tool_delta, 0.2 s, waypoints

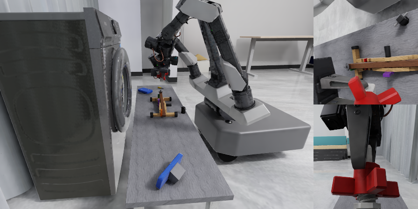R 28 236 1009, 8 17 -98, -100 0 -8, 19. L 32 196 967, -4 78 62, -9 62 -78, 41. Camera 770, 0 37 93, 100 1 0

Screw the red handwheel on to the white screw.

R501502500500500500481 L499499496500499499501
